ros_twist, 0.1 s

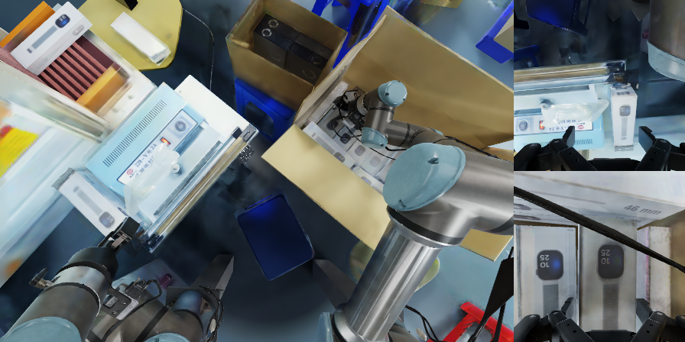R 725 -237 -200, 14 18 -97, 62 75 23, 88. L 258 393 250, 30 32 -90, -73 68 0, 88. Camera 343 73 780, 14 3 -99, 5 -100 -2

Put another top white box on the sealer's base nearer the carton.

right_twist: {linear: {x: -0.013, y: -0.017, z: -0.009}, angular: {x: 0.00, y: 0.00, z: 0.00}}
right_gripper: {position: 0.088}
left_twist: {linear: {x: 0.000, y: 0.000, z: 0.000}, angular: {x: 0.00, y: 0.00, z: 0.00}}
left_gripper: {position: 0.088}
